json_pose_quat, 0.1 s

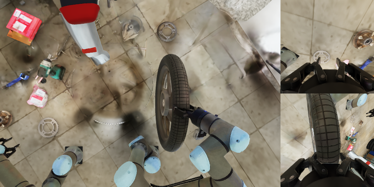R 415 -409 565, 34 40 -85, 0 90 43, 88. L 149 651 178, 29 -28 -91, 69 72 0, 64. Camera 449 -196 1374, 3 -2 -100, 0 -100 2
{"right": {"position": [0.415, -0.409, 0.565], "rotation": [0.168, 0.038, 0.961, 0.217], "gripper": 0.088}, "left": {"position": [0.149, 0.651, 0.178], "rotation": [0.192, 0.366, 0.907, -0.076], "gripper": 0.064}}

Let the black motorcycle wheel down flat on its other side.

{"right": {"position": [0.416, -0.408, 0.568], "rotation": [0.172, 0.031, 0.968, 0.179]}}
